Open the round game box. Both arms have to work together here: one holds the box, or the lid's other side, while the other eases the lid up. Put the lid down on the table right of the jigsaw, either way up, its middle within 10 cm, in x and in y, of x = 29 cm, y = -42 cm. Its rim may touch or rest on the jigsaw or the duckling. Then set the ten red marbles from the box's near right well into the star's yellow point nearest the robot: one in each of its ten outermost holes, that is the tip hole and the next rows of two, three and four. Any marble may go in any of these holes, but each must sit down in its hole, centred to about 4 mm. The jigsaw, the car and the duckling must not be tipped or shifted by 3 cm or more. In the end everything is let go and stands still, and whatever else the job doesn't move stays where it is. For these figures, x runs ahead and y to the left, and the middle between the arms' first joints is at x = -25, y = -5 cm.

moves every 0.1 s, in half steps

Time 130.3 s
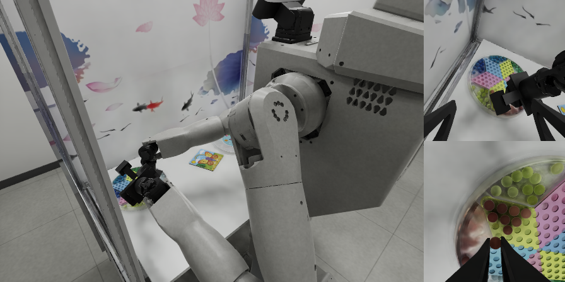C535 R427698441488599494402489518013e537629477 L426652408439546565555466576089e534644296

R494514496
R496506498
hold
hold
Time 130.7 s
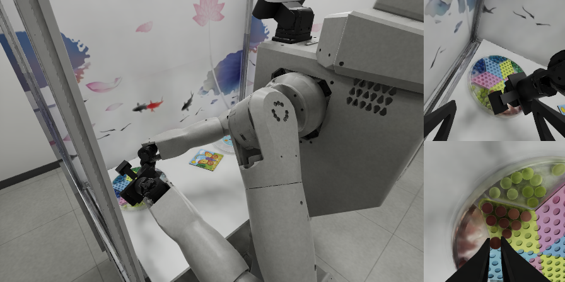C535 R427699441488599494402489518013e536629475 L426652408439546565555466576089e534644296

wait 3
R502508496
R502514496
R502518496
R502516498
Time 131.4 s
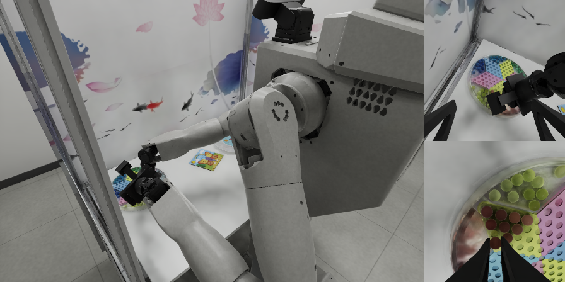C535 R427701441487599494402489518013e536630474 L426652408439546565555466576089e534644296

R502512498
R502512500
R498506502
R498502504
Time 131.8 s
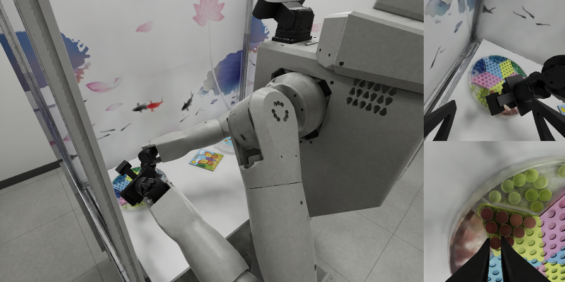C535 R426703441487599493402489518013e536630473 L426652408439546565555466576089e534644296

R498500502500498500506
R498500502500498500506
R500500502502500500505
hold
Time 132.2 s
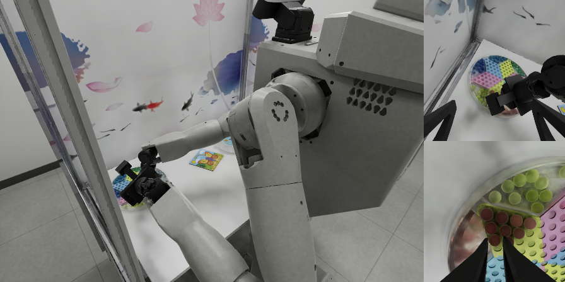C535 R426703441488599493402489517018e536630473 L426652408439546565555466576089e534644296

hold
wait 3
R504500504
R506500508500502498500
R506496508
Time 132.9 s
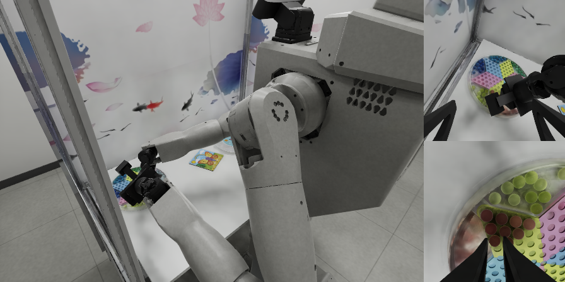C535 R426703440487599493402489517018e536630473 L426652408439546565555466576089e534644296

R502490506
R500486504
R500486504
R510486512502498500491
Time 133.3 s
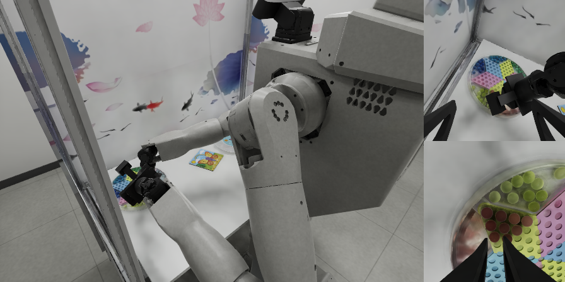C535 R427700440488599493402489517016e536629475 L426652408439546565555466576089e534644296

R520486520504496500491e512490536
R536488542506494500495e528492556
R546492560508494500500
R556500566508494500500
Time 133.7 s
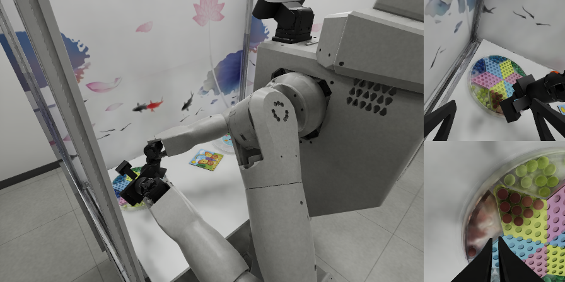C535 R432697444487599495402488513007e540628482 L426652408439546565555466576089e534644296

R556506566508492500500
R546512550506494498500
R532516536506496500500
R516518516
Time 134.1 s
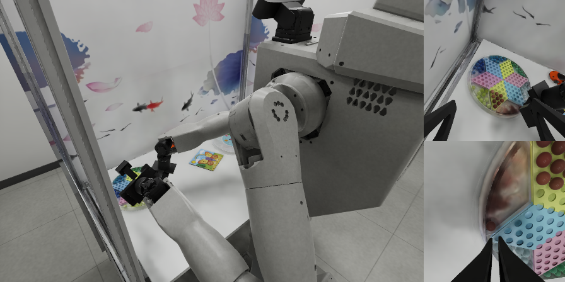C535 R442701457488599500401488510007e549629492 L426652408439546565555466576089e534644296

R506520494
R498518488
R500522486
R502522494
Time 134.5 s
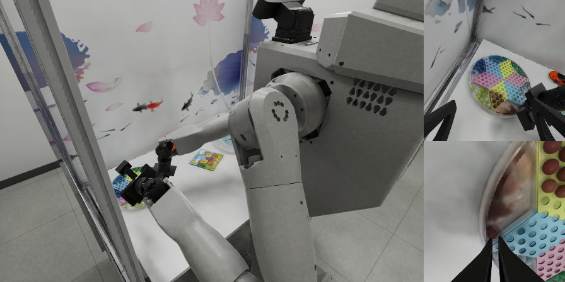C535 R441703455488599500401488509007e549630491 L426652408439546565555466576089e534644296

R502518500
R502512502
R500508500
R500506498
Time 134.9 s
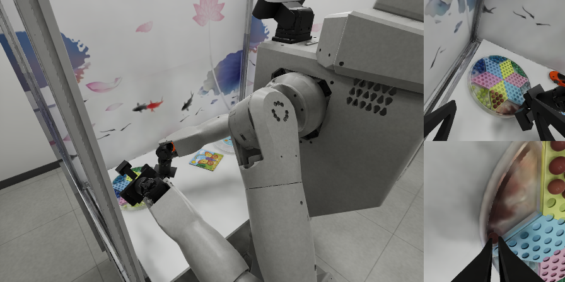C535 R442705455488599500401488509007e549631490 L426652408439546565555466576089e534644296

R500504498
R502504498
R502504500
R502504500
R502504500
R502504500
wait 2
R500490506
R500476510500502500500
R502478508
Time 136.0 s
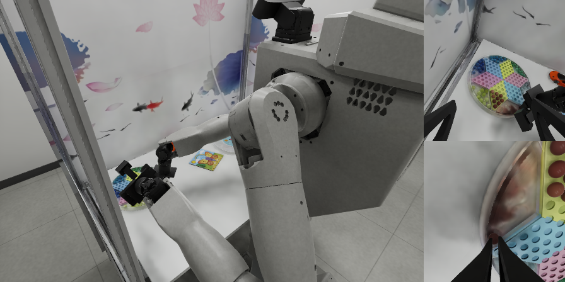C535 R442704454488599500401488508007e549631490 L426652408439546565555466576089e534644296

R502484502500500498500
R498498500
R492502492500498502500
R494506494
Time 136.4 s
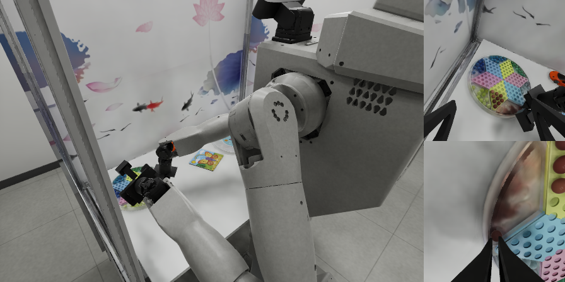C535 R442705455489599501401489509007e549630491 L426652408439546565555466576089e534644296

R494502496
R498504496
R498504498
hold
